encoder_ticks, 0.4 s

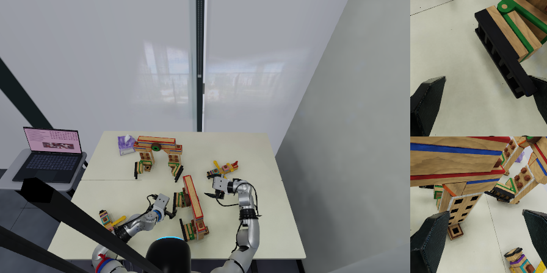R joints -65 -49 20 37 24 -2 76, 383 -114 202, 34 85 -41, 91 -18 38, 69. L joints -53 55 -41 -14 -91 50 34, 344 73 70, 65 -34 -68, -46 -89 1, 81. Camera -62 -68 1000, 68 -4 -73, -3 -100 2
1307,1489,2270,2469,2325,2029,2914,69,1440,2675,1581,1886,1010,2613,2440,81

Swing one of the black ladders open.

1307,1489,2270,2469,2325,2029,2914,70,1479,2696,1635,1915,961,2575,2547,81
